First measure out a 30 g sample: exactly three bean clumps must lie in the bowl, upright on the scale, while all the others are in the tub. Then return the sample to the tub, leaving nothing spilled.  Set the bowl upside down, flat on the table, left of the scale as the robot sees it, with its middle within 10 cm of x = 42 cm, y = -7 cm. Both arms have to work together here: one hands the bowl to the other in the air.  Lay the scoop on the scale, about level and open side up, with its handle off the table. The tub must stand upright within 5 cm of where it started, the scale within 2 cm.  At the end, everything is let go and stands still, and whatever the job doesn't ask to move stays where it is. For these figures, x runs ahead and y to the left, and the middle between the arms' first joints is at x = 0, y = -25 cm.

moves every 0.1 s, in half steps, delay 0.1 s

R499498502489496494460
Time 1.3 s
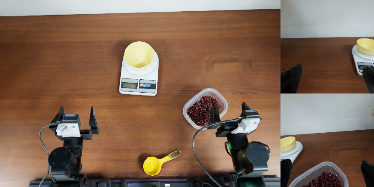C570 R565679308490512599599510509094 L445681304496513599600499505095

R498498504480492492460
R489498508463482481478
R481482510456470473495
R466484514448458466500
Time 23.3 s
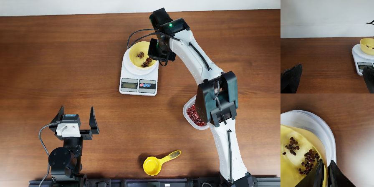C570 R510710364483598514597518486004 L445681304496513599600499505095

R501474503503500499500
R499446506504500500500
R497418510506500501496
R494398517512500504496
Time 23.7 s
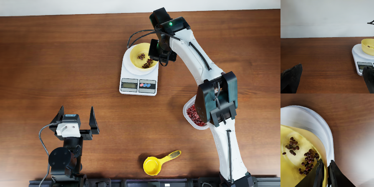C570 R511708362485598511598516485004 L445681304496513599600499505095

R494418517512500504496
R495448513508500502496
R497476510
R498486508
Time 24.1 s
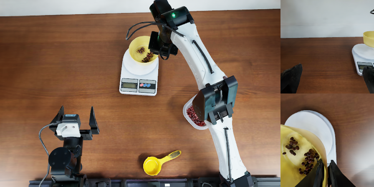C570 R511698363485598512598517486004 L445681304496513599600499505095

R495480509505500503496
R495474509507500504496
R495474509507500504496
R495476509507500504496
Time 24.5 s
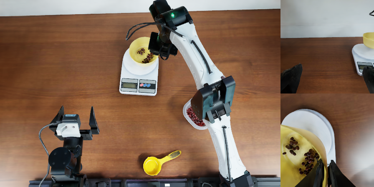C570 R511699363486598510598516485004 L445681304496513599600499505095

R495476509507500504496
R497484505
R499490502
R500492500
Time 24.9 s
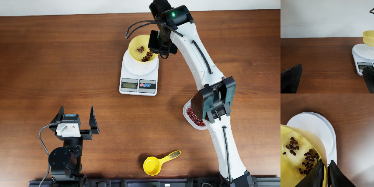C570 R511697364485598513597517486004 L445681304496513599600499505095

R500492500
R500492500
R500492500
R500492500
R500492500
R500492500
R500494500
R500494500
R500494500
R499494497
R499494497
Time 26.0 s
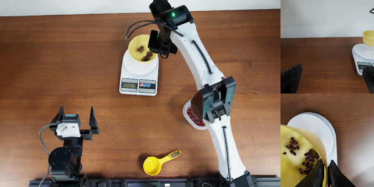C570 R511697364485598513597517486004 L445681304496513599600499505095

R513488493507490495496
R524484488512480490496
R541478474520454483496
R550476465527432478496
R555480454529414470496
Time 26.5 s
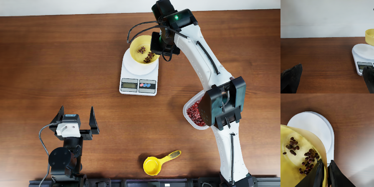C570 R513694362484597519599516499004 L445681304496513599600499505095

R560482454531404466496
R559486456532400465496
R557490455532396465496
R553490453531394466496
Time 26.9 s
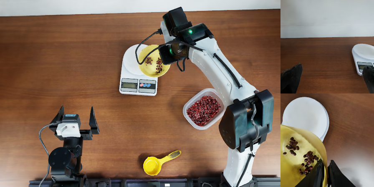C570 R520688354484594531590501543004 L445681304496513599600499505095

R549492453531392466496
R546492454533392467496
R542492454533392467496
R540492453533390467496
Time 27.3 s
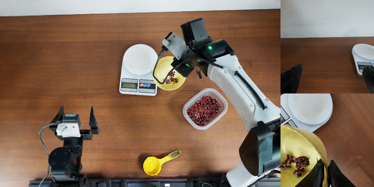C570 R529684347480590540557478579004 L445681304496513599600499505095

R537492454533390467496
R536496449532390469496
R533498445529390470496
R530494450536392474496
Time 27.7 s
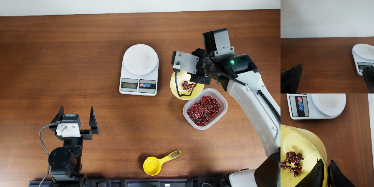C570 R538680340472586543509457590004 L445681304496513599600499505095

R529492452543396477496
R525498448556418491496
R522500444566438507496
R519508433565460522496
